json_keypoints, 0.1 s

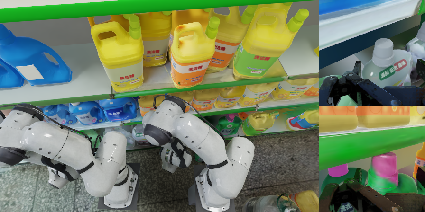R 354 -160 -58, 89 -46 -3, -46 -89 1, 88. L 227 444 -60, 85 -40 -35, -43 -90 -1, 87. Camera -183 47 1138, 49 1 -87, 3 -100 1
{"right": {"points": [247.7, -105.1, -54.2, 379.0, -112.6, -58.7, 329.3, -208.3, -58.0]}, "left": {"points": [125.6, 491.4, -17.7, 204.3, 395.2, -60.3, 250.3, 492.0, -59.2]}}

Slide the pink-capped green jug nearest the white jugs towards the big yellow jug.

{"right": {"points": [269.2, -119.1, -57.4, 400.7, -122.1, -61.7, 354.3, -219.3, -60.9]}, "left": {"points": [125.6, 491.3, -17.7, 204.3, 394.9, -60.3, 250.4, 492.3, -59.2]}}
